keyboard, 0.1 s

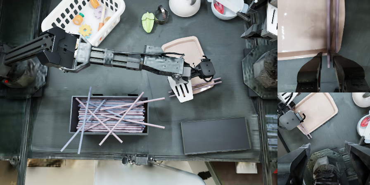R 273 560 302, -34 94 10, 28 0 96, 62. L 119 808 188, 16 99 -2, 28 -7 -96, 13. Camera 838, -3 98 21, 100 3 0

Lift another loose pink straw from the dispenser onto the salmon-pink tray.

L> a1 r4 x1
